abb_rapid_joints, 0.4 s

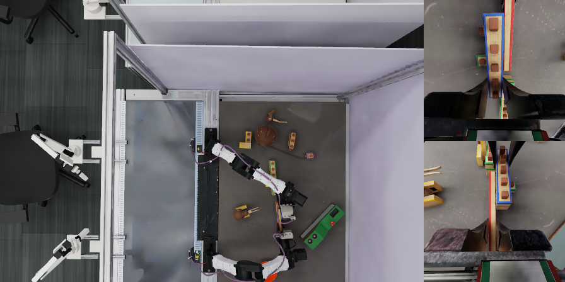R joints 7 125 87 -51 -63 -89, 385 -127 41, -11 89 -45, 99 11 -1, 16. L joints -31 126 106 -52 23 50, 395 27 57, 3 -48 -88, -99 -10 2, 31. Camera 56 289 2009, -3 2 -100, 100 1 -3
T_ROB_R: MoveAbsJ [6.9,124.9,86.8,-50.7,-63.0,-89.2], vmax, fine, tool0;
T_ROB_R: g_MoveTo 15.6;
T_ROB_L: MoveAbsJ [-30.9,126.3,105.6,-51.8,23.1,50.1], vmax, fine, tool0;
T_ROB_L: g_MoveTo 31.1;

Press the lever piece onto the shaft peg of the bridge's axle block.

T_ROB_R: MoveAbsJ [6.9,124.9,86.8,-50.2,-63.1,-89.2], vmax, fine, tool0;
T_ROB_R: g_MoveTo 52.1;
T_ROB_L: MoveAbsJ [-31.0,126.2,105.6,-51.9,23.1,50.0], vmax, fine, tool0;
T_ROB_L: g_MoveTo 49.4;
